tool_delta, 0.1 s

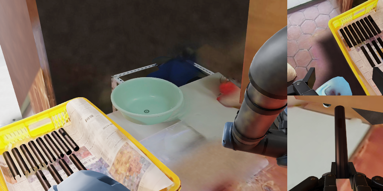R 474 642 763, 20 77 61, 95 0 -31, 21. L -463 291 444, -9 89 45, 98 -1 20, 87. Camera 704, 0 54 84, 100 0 0

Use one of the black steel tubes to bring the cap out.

R495496511500497502479
